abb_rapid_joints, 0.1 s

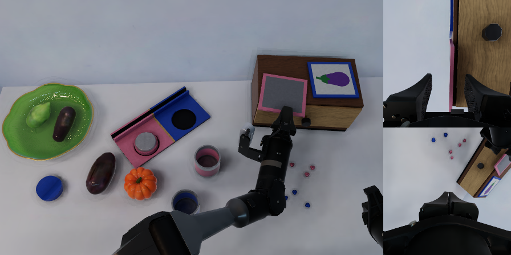R joints -8 38 -28 0 45 61, 193 -326 196, 66 -11 -74, 71 41 57, 0. L joints -62 151 -117 -62 -53 -42, 433 -209 138, 95 -31 1, 1 -1 -100, 43. Camera 3 2 855, 49 1 -87, -1 -100 -2
T_ROB_R: MoveAbsJ [-7.7,37.5,-28.3,-0.3,44.5,60.5], vmax, fine, tool0;
T_ROB_R: g_MoveTo 0.0;
T_ROB_L: MoveAbsJ [-61.8,151.1,-116.9,-61.7,-52.8,-42.2], vmax, fine, tool0;
T_ROB_L: g_MoveTo 43.5;

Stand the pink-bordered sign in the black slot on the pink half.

T_ROB_L: MoveAbsJ [-60.1,154.9,-125.4,-64.2,-48.9,-37.2], vmax, fine, tool0;
T_ROB_L: g_MoveTo 43.9;
